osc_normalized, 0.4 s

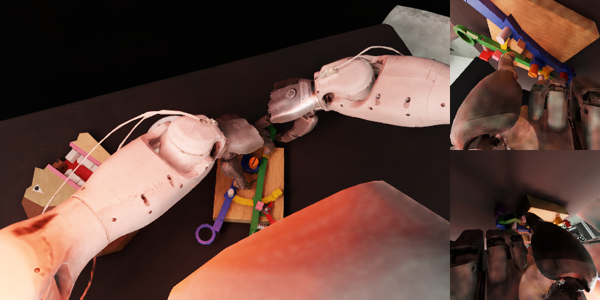R 451 -160 53, -9 22 -97, -74 -66 -8, 8, tips -47 -85 192, -45 -101 193, -28 -77 96, -8 -81 89, 9 -88 81. L 396 -83 71, -20 -13 -97, 63 -78 -3, 78, tips -65 48 197, -64 141 198, -29 79 95, -10 81 92, 9 87 82. Camera 186 62 801, 34 -14 -93, -37 -93 0

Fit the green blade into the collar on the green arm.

[0.006, -0.006, 0.000, -0.002, -0.002, -0.005, 1.00, 0.000, 0.000, 0.000, 0.000, 0.000, 0.000, 0.000, 0.000, 0.000, 0.000, 0.000, 0.000, 0.000, 0.000, 0.000, 0.028, -0.024, 0.000, 0.000, 0.001, 0.017, -0.64, 0.000, 0.000, 0.000, 0.000, 0.000, 0.000, 0.000, 0.000, 0.000, 0.000, 0.000, 0.000, 0.000, 0.000, 0.000]
